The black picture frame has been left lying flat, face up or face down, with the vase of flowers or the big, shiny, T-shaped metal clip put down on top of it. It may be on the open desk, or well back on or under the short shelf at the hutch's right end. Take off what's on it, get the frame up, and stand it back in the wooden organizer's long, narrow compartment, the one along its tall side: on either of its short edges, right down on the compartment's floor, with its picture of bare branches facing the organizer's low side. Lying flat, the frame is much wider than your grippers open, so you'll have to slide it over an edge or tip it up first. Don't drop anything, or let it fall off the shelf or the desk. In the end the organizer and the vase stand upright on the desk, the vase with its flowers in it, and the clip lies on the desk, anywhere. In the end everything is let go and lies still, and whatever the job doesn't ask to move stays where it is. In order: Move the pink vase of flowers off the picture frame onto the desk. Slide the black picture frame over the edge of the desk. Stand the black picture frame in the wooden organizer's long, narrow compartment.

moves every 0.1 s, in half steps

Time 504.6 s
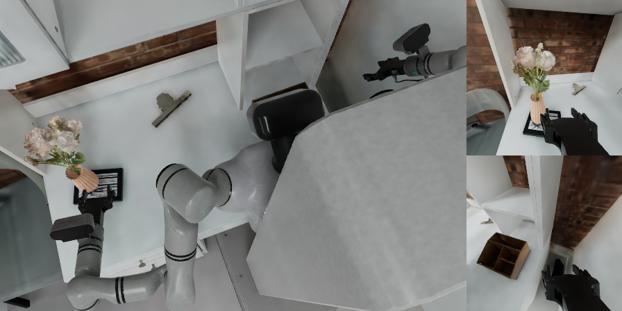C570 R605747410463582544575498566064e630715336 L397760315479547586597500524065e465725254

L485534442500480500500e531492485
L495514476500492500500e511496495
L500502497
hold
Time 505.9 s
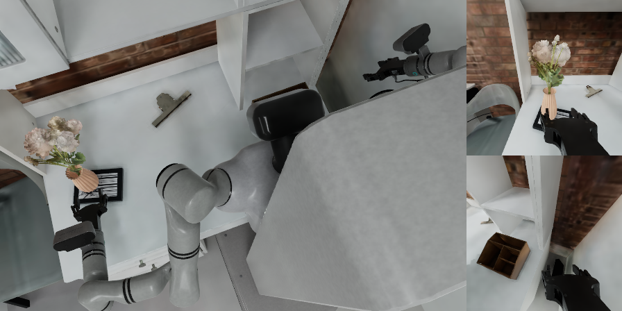C570 R605747410463582544575498566064e630715336 L389766315467541585593500536065e467727257

L486506512503496502500
L481508516505494504500
L479510519506494502500
L480510520506494502500e497506508
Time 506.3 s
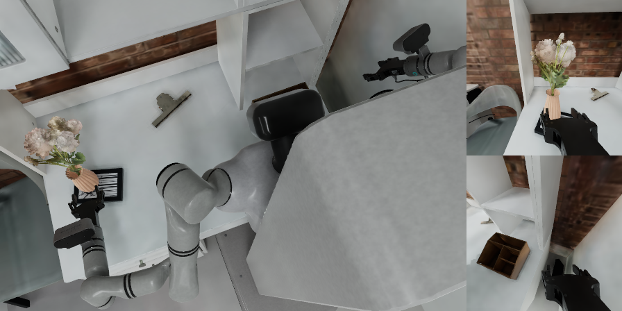C570 R605747410463582544575498566064e630715336 L385767318463538585592500540065e467729259

L479510519506494502500
L481508516506494502500
L482506521
L484504525
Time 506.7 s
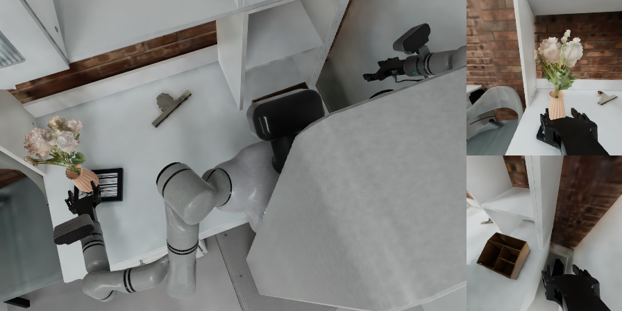C570 R605747410463582544575498566064e630715336 L381769321460534585590500543065e465730261

L486506527
L489506522
L489504522
L489504522
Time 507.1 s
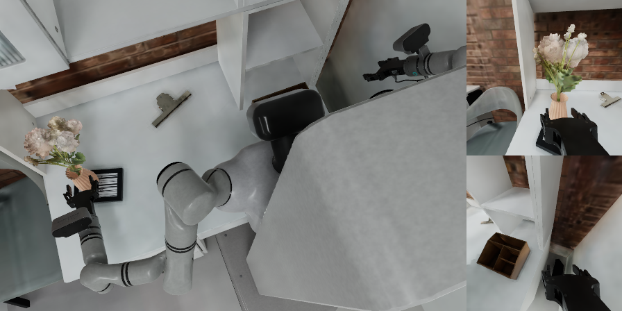C570 R605747410463582544575498566064e630715336 L379770326460534585590500543065e464731263

L491504523e491498499
L490504520e491496496
L492500511
L492500511
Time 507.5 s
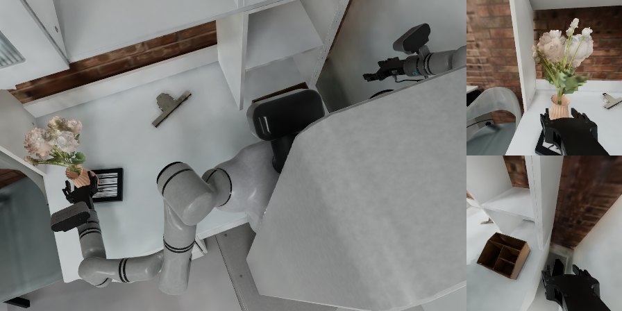C570 R605747410463582544575498566064e630715336 L378771329460534585590500543065e462731263

L492500514
L494502515
L495504511
L498502506
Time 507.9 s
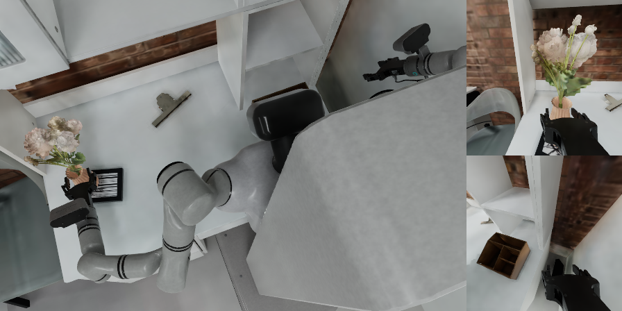C570 R605747410463582544575498566064e630715336 L377771332460534585590500543065e461731264

hold
L499500502500500500460
L499500502500500500460
L499500502500500500460
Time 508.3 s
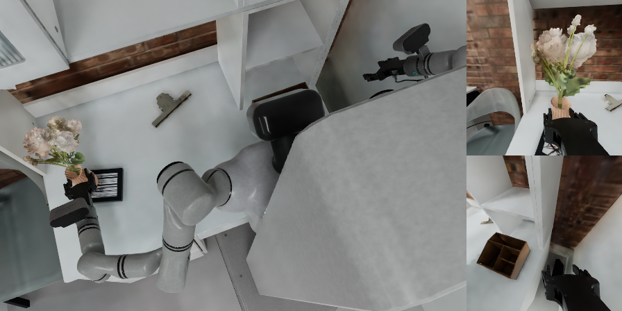C570 R605747410463582544575498566064e630715336 L376771332460534585590500543050e461731264

L500502500500500500460
L500502500500500500460
L500502500500500500460
L500478500
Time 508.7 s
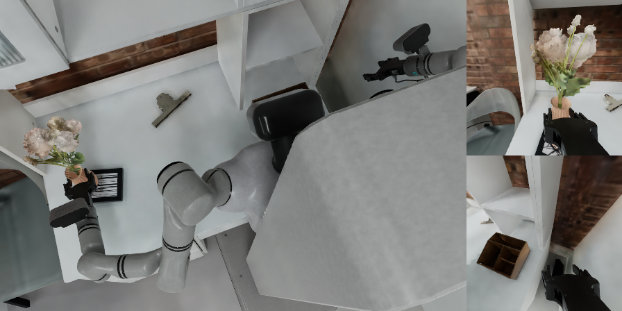C570 R605747410463582544575498566064e630715336 L376770332460534585590499543050e461731264

L500456500
L498466499
L497490498e499492487
Le497494490
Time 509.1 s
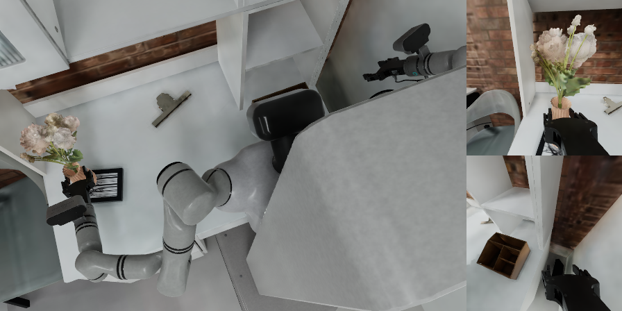C570 R605747410463582544575498566064e630715336 L377766332460535585590499543050e462730262

L497494498
L498496499
L498496499
hold
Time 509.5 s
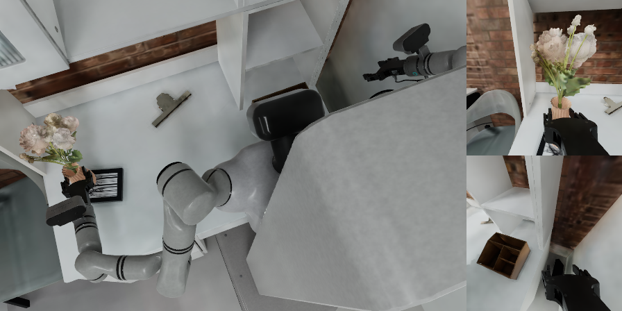C570 R605747410463582544575498566064e630715336 L376766332460534585590500543050e462730262

hold
L500496500
L500496500
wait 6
L496500512
L492500524500502500490
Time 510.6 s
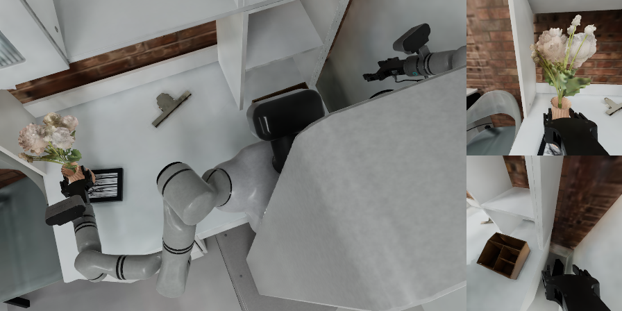C570 R605747410463582544575498566064e630715336 L376765333460534585590500543050e461730262

L494502532
L493504530500504500490
L493504530
L493504530
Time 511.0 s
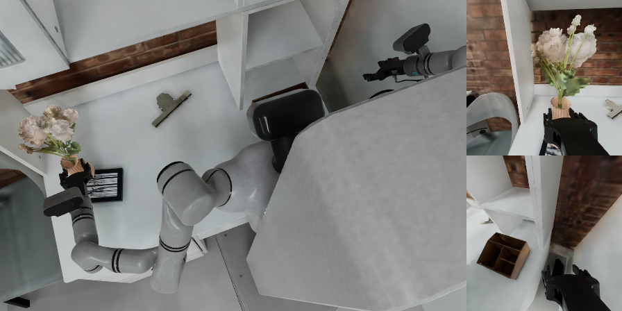C570 R605747410463582544575498566064e630715336 L375765338462534586591500541050e459730264

L495504524
L494502525498502499490
L494502528498504499490e482496504
L492502531
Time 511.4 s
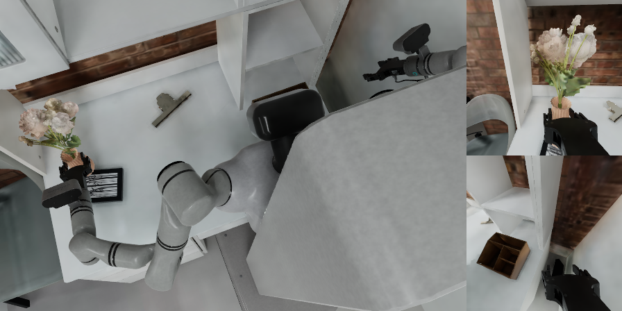C570 R605747410463582544575498566064e630715336 L374766344463535586592499539050e456730265

L490502527
L492504531500502500490
L493504530
L495504524499504502490
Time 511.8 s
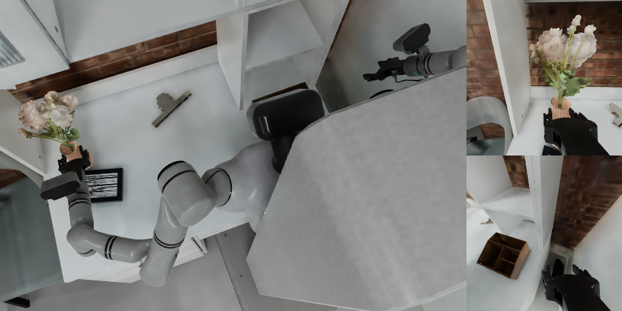C570 R605747410463582544575498566064e630715336 L372766349464534587592499538050e453731268

L493504522
L493502527
L494502532500502500490
L492504531
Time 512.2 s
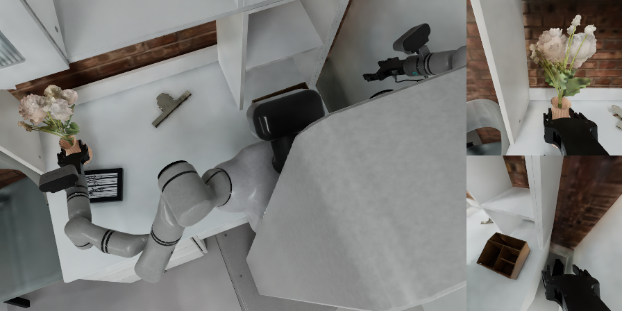C570 R605747410463582544575498566064e630715336 L370766355465534587593500537050e450731270

L492504531500504500490
L493504530
L495500524
L495504524500502500490
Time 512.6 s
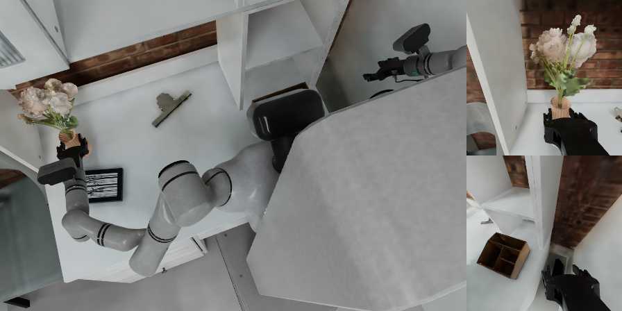C570 R605747410463582544575498566064e630715336 L369767360467534588594500535050e447731274

L493508527
L492506531500504500490
L493506530
L493504530
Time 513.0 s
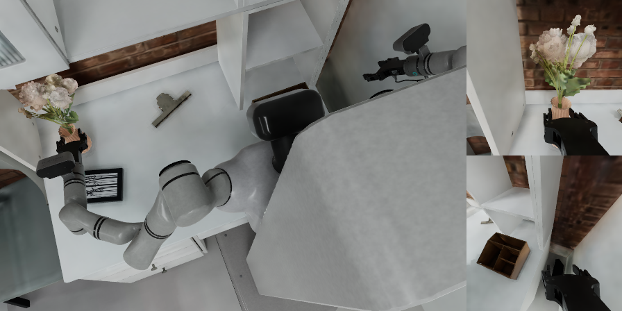C570 R605747410463582544575498566064e630715336 L368768365468534589594499534050e444731277

L495504521
L499516512
L499526504
L499526504
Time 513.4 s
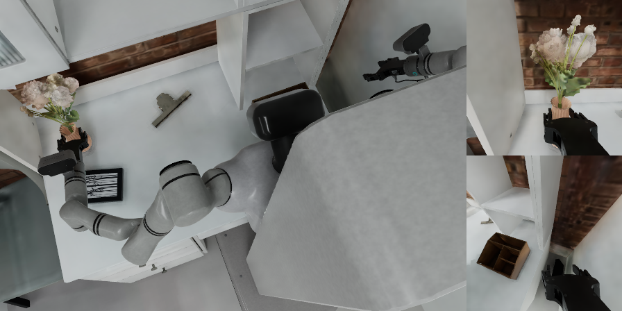C570 R605747410463582544575498566064e630715336 L367772367468534588594500534050e443731280

L504520505
L504518505
L502512504
L502504504
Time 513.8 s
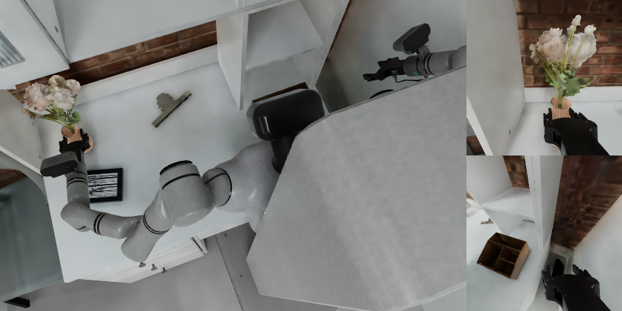C570 R605747410463582544575498566064e630715336 L367774367468534589594500534050e442731281

L503500502500502500515
L503502502500502500515
L500502503500502500512
L502504501
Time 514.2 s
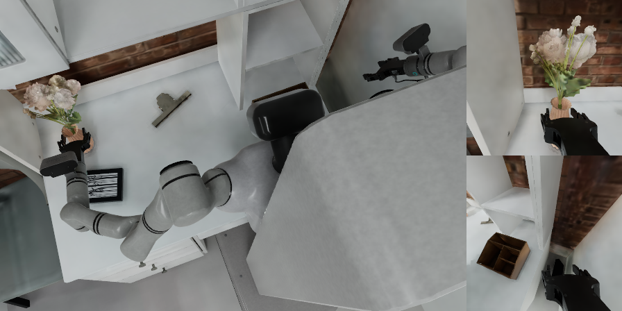C570 R605747410463582544575498566064e630715336 L367774368469533589594500533063e442731282

hold
L503504500
L503504500
L505504489
L509504477
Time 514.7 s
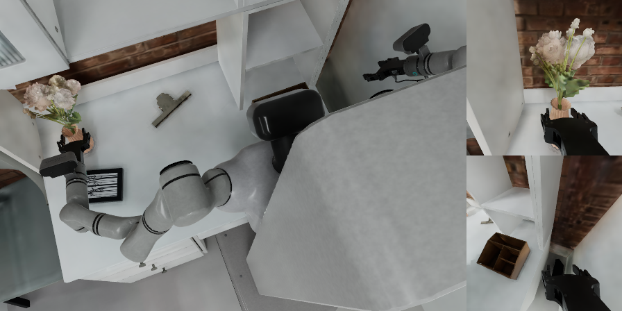C570 R605747410463582544575498566064e630715336 L367773366469533589595500532063e442731281

L512506469
L514506471
L513506472
L510506480
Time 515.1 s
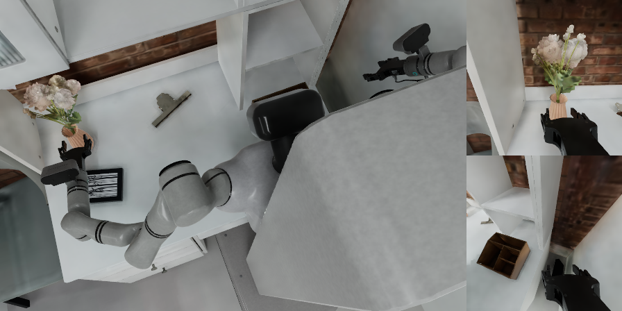C570 R605747410463582544575498566064e630715336 L369773361469533589595500533063e444731277

L510508480497500498500
L515510476494502498500
L517514473494502498500
L517514473494502498500
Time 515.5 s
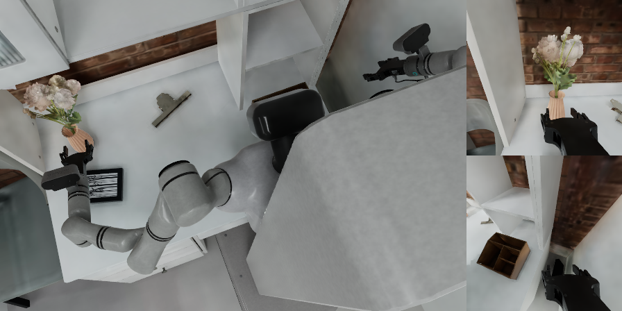C570 R605747410463582544575498566064e630715336 L371773357470535589595500532063e446731274

L514512481
L516520485490506497500
L521526488484512495500
L519524487481514496500
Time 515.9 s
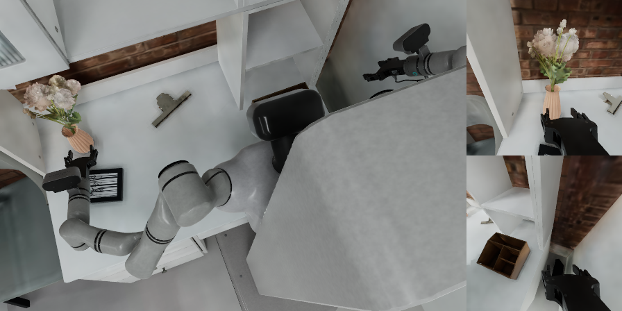C570 R605747410463582544575498566064e630715336 L374776354476543587596500527063e445729271

L515518489484510498500
L513518489486508499500
L514520491485508497500
L513518489487508498500
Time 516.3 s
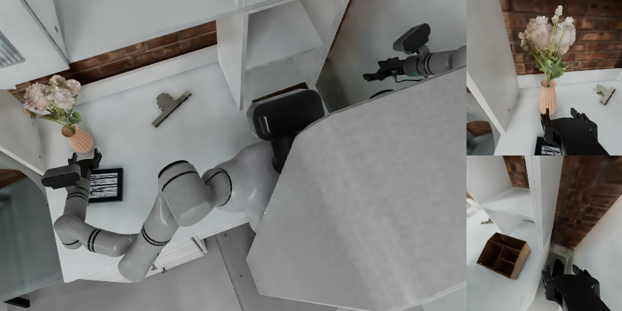C570 R605747410463582544575498566064e630715336 L377779353482551584598501521063e443727270

L511516491488508499500
L511518491488508499500
L509516494488506499500
L508512496491504499500
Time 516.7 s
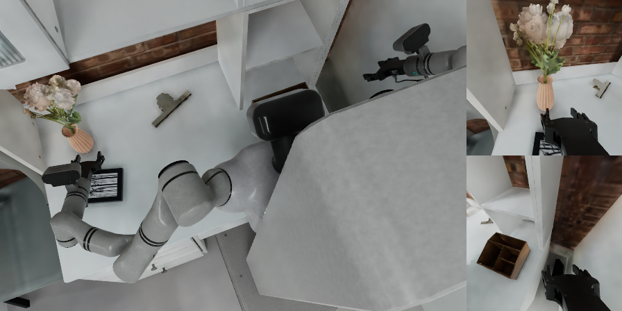C570 R605747410463582544575498566064e630715336 L379781351486557581599501517063e441725269

L508510496493504500500
L508512496493506500500
L508514493491506499500
L506512495491504499500
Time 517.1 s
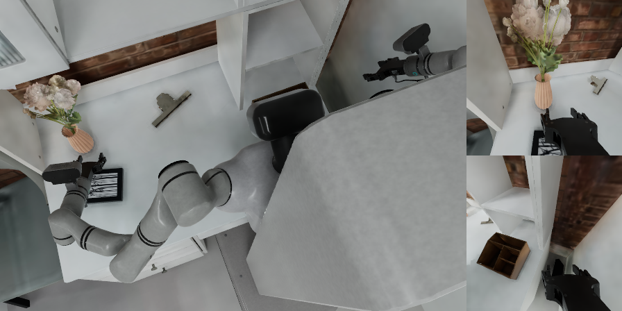C570 R605747410463582544575498566064e630715336 L380783351489560579599501513063e439724269

L506512495493504500500
L508512496493504500500
L509514494492504497500
L508512496492506497500
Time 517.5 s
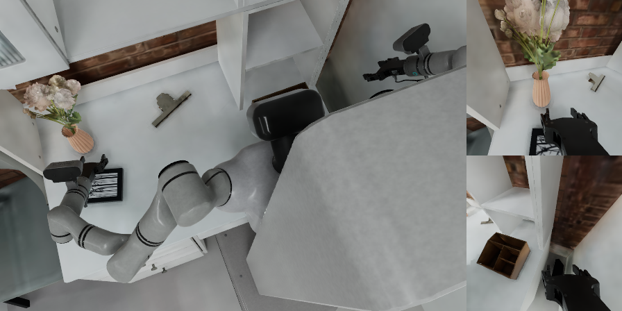C570 R605747410463582544575498566064e630715336 L382784350492563577599500511063e438723269

L506512495491506499500
L506510495493504500500
L506510495493504500500
L504510495
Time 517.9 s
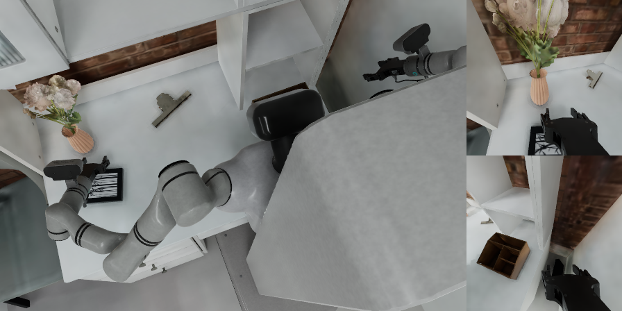C570 R605747410463582544575498566064e630715336 L383785350494566575600500508063e436722269

L501506498
L502506497
L502506497
L502506497
L502506497
L502506497
L502506497
L501508496
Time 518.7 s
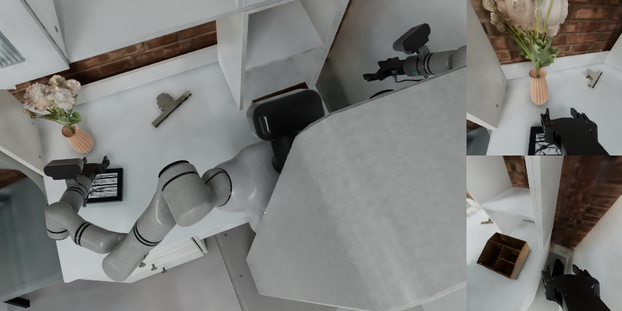C570 R605747410463582544575498566064e630715336 L383785350495567574600500507063e436722269

L501504498
hold
hold
L501504498
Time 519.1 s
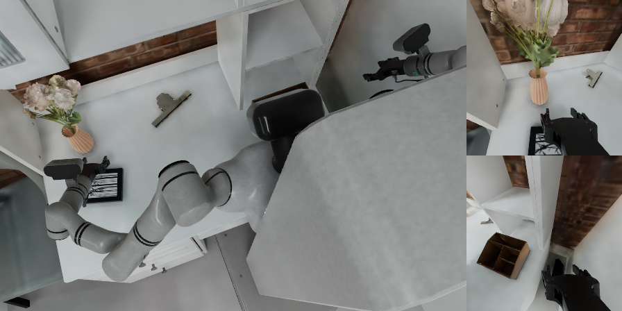C570 R605747410463582544575498566064e630715336 L383785349495567574600500507063e436722269

L501504498
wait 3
L498514503
L497524508500498500500
L498526513
L498524513
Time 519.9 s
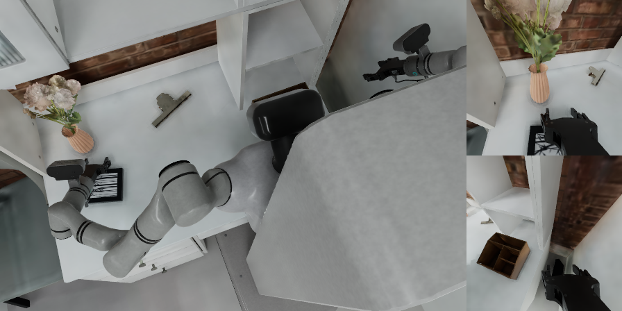C570 R605747410463582544575498566064e630715336 L382790350494567574600500508063e436723271

L499524512502498501500
L499526509
L501520506
L498510503
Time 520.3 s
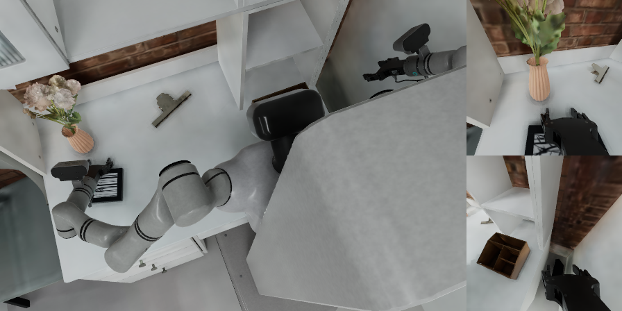C570 R605747410463582544575498566064e630715336 L382795351493567574600500509063e436725274

L498510499
L500506490
L501500486
L499498477498496499500
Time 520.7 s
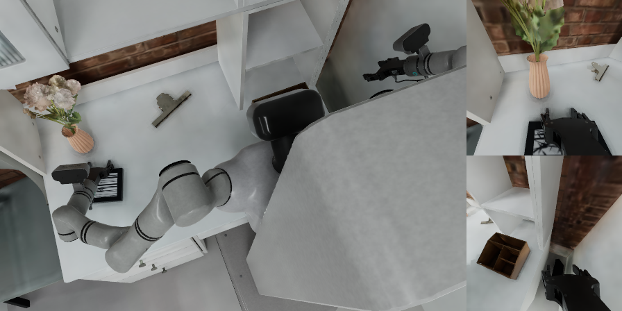C570 R605747410463582544575498566064e630715336 L383797350493567574600501509063e436725274

L498500472498492499500
L498500469497492500500
L500504466496490499500
L499504464496492499500
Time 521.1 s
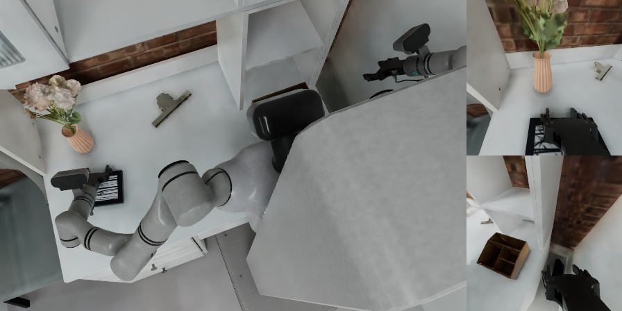C570 R605747410463582544575498566064e630715336 L382796345489568573599500515063e440725270

L502506464496492499500
L502506464496490499500
L501506468496492499500
L502506467496492499500
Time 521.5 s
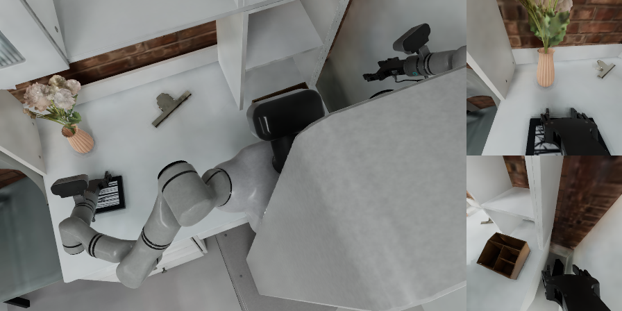C570 R605747410463582544575498566064e630715336 L382796339485569571598500521063e443725266

L500504466496490499500
L502504464496488499500
L503504465496490499500
L503506465496490499500
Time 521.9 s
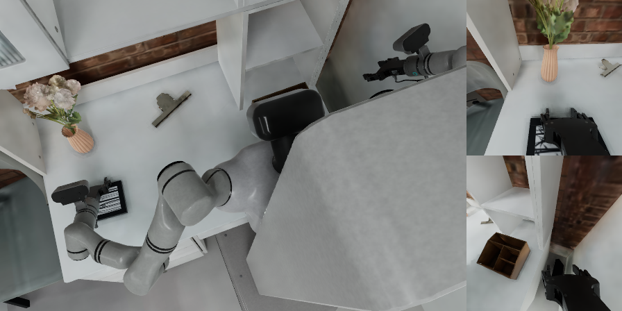C570 R605747410463582544575498566064e630715336 L382796332480571567596500529063e448725262

L503506465496488499500
L503504465496490499500
L502504477497494500500
L502504477497492500500
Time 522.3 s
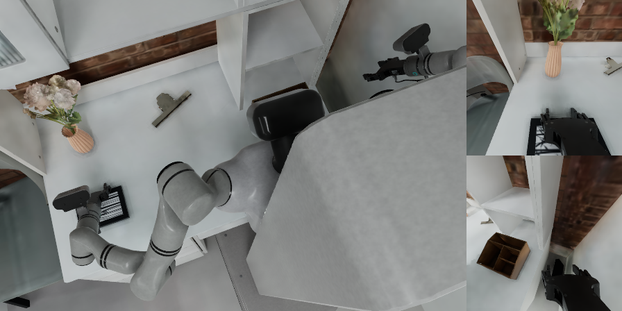C570 R605747410463582544575498566064e630715336 L382796327476572565594500535063e452725259

L506504472497488498500
L506504465497486498500
L508504466496488499500
L505504466496488499500
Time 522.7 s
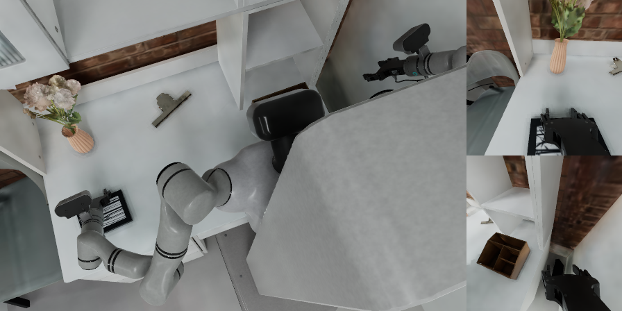C570 R605747410463582544575498566064e630715336 L383796321471574561590500544063e457725256

L505504469496488499500
L507502470497486498500
L508502469497486498500
L509504467496486499500
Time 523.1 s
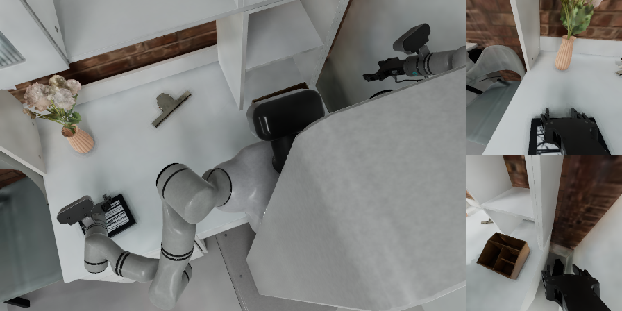C570 R605747410463582544575498566064e630715336 L384796315466575556585500553063e463725255

L508504469496484499500
L508504469497484498500
L511502468498484499500
L511502468497484498500
